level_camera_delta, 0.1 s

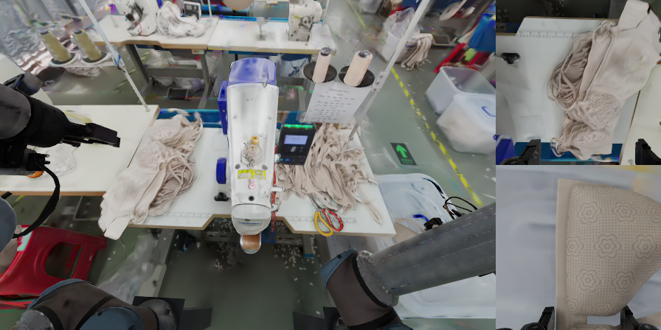R 724 841 200, 0 100 -1, -13 1 99, 66. L -357 333 308, 0 88 48, -100 -2 3, 88. Camera 745, -2 81 58, 100 2 0

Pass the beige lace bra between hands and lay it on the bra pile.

R500501500500500500497
